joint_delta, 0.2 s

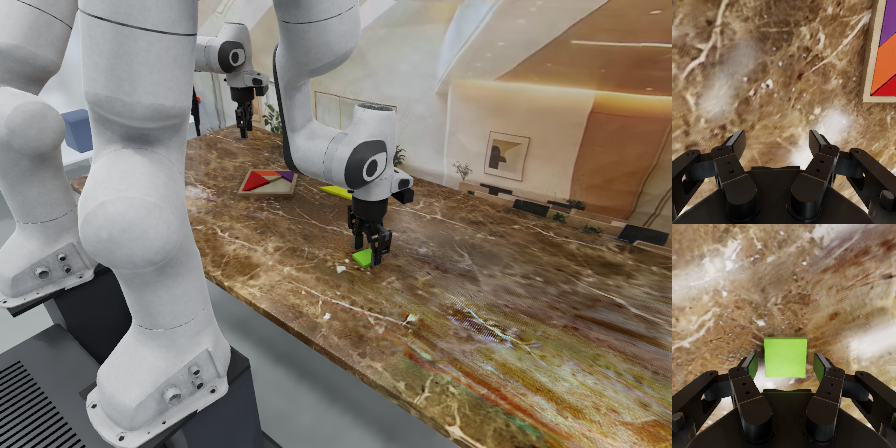R joints -34 14 20 -150 -16 163 -21, 421 -297 24, 0 1 -100, -38 -93 -1, 62. L joints 6 35 7 -98 -5 133 24, 659 360 87, -1 0 -100, -81 -59 1, 70. Camera -206 -698 578, 66 52 -54, 62 -79 0

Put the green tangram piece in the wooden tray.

R503502496501495501504496 L500500500500500500500499
